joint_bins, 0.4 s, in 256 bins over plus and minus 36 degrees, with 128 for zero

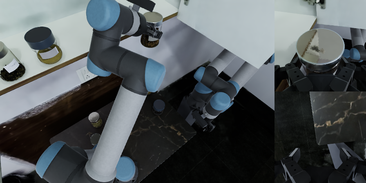R joints -152 -120 127 -98 -90 14, -134 -109 238, 1 1 -100, 97 -25 0, 85. L joints -207 -106 65 -101 -95 6, 228 0 761, 13 -78 -61, -99 -14 -3, 77. Camera -127 409 1151, 39 -37 -84, -69 -72 0

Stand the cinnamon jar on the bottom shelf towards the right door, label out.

128 128 128 128 128 128 255 128 128 124 126 132 121 110
